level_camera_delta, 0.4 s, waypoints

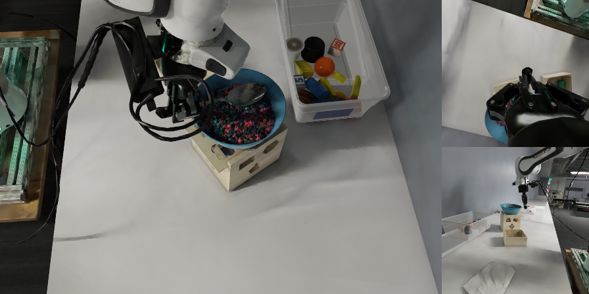R -83 638 395, -20 98 -7, -35 0 94, 26. Camera 842, 0 89 45, 100 0 0

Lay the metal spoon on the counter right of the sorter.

R495476502500500500475
